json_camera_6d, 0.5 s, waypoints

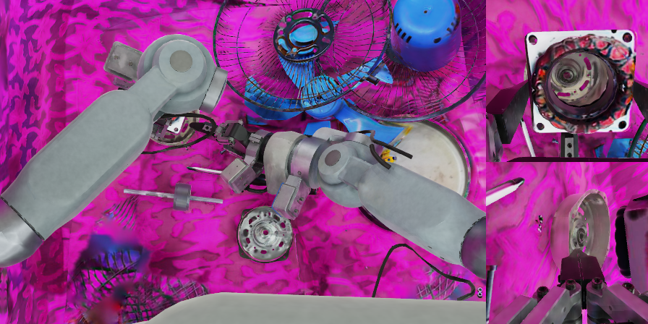R -82 -60 1200, -82 -28 50, -36 -42 -83, 0. L -128 -95 1155, -16 4 99, 37 -92 10, 84. Camera 1202, 0 -19 -98
{"right": {"position": [-0.082, -0.060, 1.200], "rotation": [-0.440, 0.864, -0.244, -0.364, -0.420, -0.831], "gripper": 0.000}, "left": {"position": [-0.128, -0.095, 1.155], "rotation": [-0.916, -0.378, -0.134, 0.368, -0.925, 0.096], "gripper": 0.084}}

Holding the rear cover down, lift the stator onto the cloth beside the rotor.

{"right": {"position": [-0.082, -0.060, 1.200], "rotation": [-0.440, 0.864, -0.244, -0.364, -0.421, -0.831], "gripper": 0.000}, "left": {"position": [-0.217, -0.040, 1.161], "rotation": [-0.696, -0.713, -0.079, 0.706, -0.701, 0.101], "gripper": 0.068}}
